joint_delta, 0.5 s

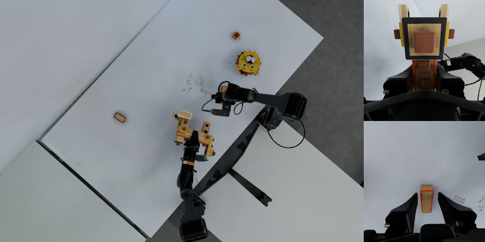R joints 19 86 -48 -1 55 -103, 234 -209 38, 2 0 -100, 82 57 1, 48. L joints -35 83 -19 33 -53 95, 236 27 137, 49 -85 -19, -19 -32 93, 31. Camera 284 52 1340, 3 -3 -100, -75 -66 0

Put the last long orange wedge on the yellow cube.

R497520526503462498501 L500500500500500500469
